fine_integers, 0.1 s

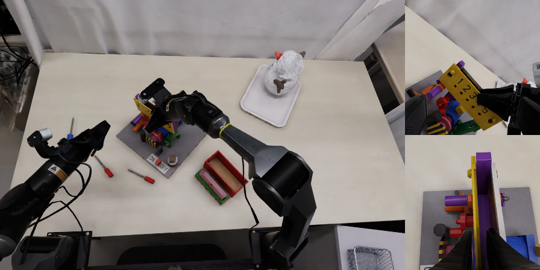R 382 61 168, 37 43 -82, 77 -64 1, 13. L 279 206 246, 87 -40 -29, -7 -67 74, 79. Camera -3 0 859, 41 -11 -91, -2 -99 11
38153,6068,16782,-25213,-11861,-7988,1276,27895,20590,24582,20181,4532,12131,7908

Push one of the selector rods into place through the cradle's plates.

37871,6124,16915,-25198,-11958,-7916,1971,27893,20565,24590,20190,4510,12122,7966
